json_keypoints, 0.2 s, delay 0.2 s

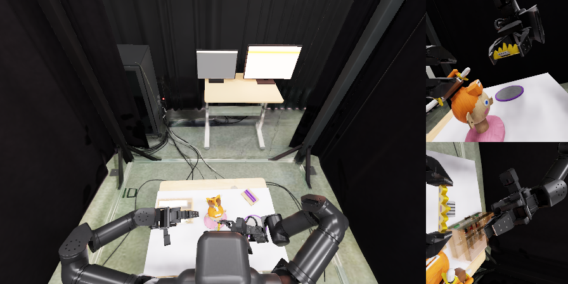R 271 -16 213, 25 90 -35, 97 -26 0, 63. L 349 94 228, 14 -97 -22, 29 25 -92, 22. Camera -42 38 1211, 68 -4 -73, -3 -100 2
{"right": {"points": [241.8, -124.1, 255.0, 231.0, -4.7, 213.0, 311.6, -26.5, 213.3]}, "left": {"points": [331.8, 210.3, 254.5, 354.8, 99.5, 209.3, 342.6, 89.1, 247.7]}}

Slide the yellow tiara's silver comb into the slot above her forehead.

{"right": {"points": [241.9, -124.1, 255.1, 234.8, -5.7, 213.1, 308.0, -25.5, 213.4]}, "left": {"points": [324.9, 221.0, 242.5, 365.6, 112.3, 205.6, 351.3, 102.1, 243.8]}}
